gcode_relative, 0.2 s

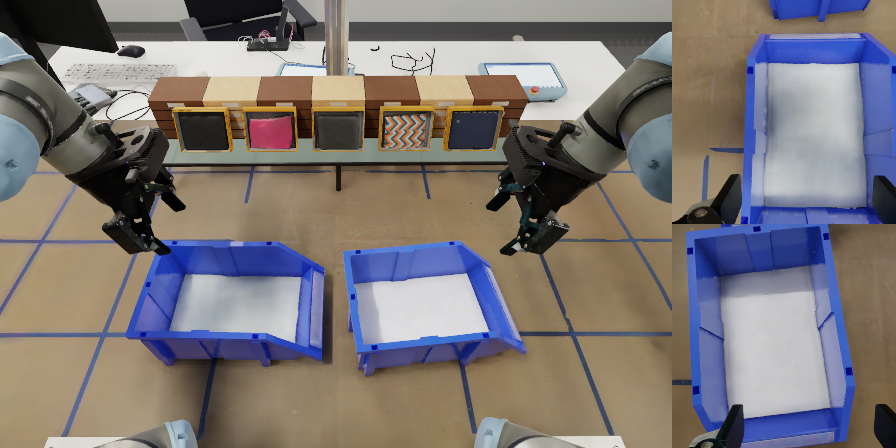R 377 -262 266, 0 34 -94, 100 0 0, 87. L 379 262 265, 0 -34 -94, -100 0 0, 87. Camera 0 0 759, 62 0 -78, 0 -100 0

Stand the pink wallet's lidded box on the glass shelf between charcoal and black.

M2
